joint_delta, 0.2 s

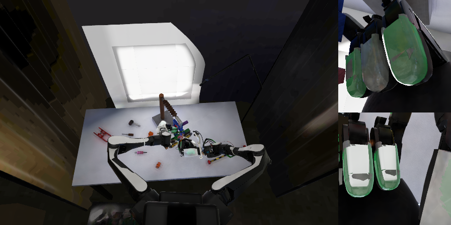R joints -47 -63 60 -70 51 -110, 385 -27 118, 53 32 -79, 51 -86 0, 27, tips 45 103 74, 49 50 78, 24 79 11, 36 79 -5, 51 78 -21. L joints 18 -78 53 64 76 -88, 465 23 141, 51 -75 -42, 60 66 -45, 19, tips 23 -97 66, 22 -49 70, 16 -78 7, 32 -76 -5, 50 -74 -17. Camera -192 45 1306, 56 2 -83, 3 -100 0

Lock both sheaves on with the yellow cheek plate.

R484519478513502478506t500500500 L500500500501501500484t500500500i500500500
